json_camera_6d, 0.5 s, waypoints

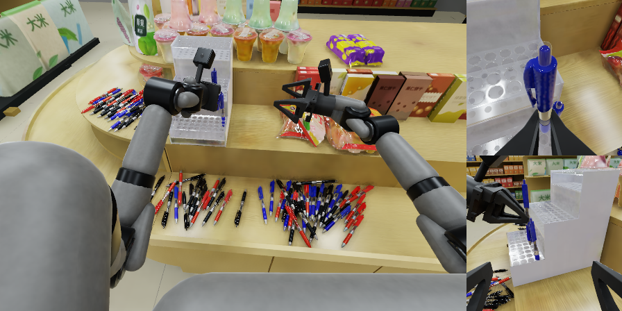R 135 -164 631, -92 -27 27, 38 -65 66, 89. L -54 -175 664, 36 -24 90, 91 29 -29, 10. Base. Camera 661, 0 -70 -72
{"right": {"position": [0.135, -0.164, 0.631], "rotation": [0.007, -0.707, -0.707, 0.382, -0.652, 0.655], "gripper": 0.089}, "left": {"position": [-0.054, -0.175, 0.664], "rotation": [0.191, -0.927, -0.322, 0.912, 0.289, -0.290], "gripper": 0.010}, "base": [0.000, 0.000, 0.000]}

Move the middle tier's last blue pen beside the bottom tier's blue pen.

{"right": {"position": [0.135, -0.164, 0.632], "rotation": [-0.001, -0.716, -0.698, 0.388, -0.644, 0.659], "gripper": 0.089}, "left": {"position": [-0.054, -0.168, 0.672], "rotation": [0.191, -0.930, -0.315, 0.912, 0.286, -0.293], "gripper": 0.000}, "base": [0.000, 0.000, -0.001]}
